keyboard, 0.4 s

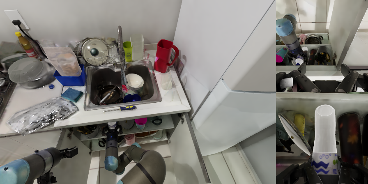R -189 962 419, -13 31 94, -99 0 -14, 60. L -339 684 166, -4 89 45, -99 0 -11, 88. Camera 1106, 0 81 59, 100 0 0

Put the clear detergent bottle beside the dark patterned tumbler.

R> f2 x39
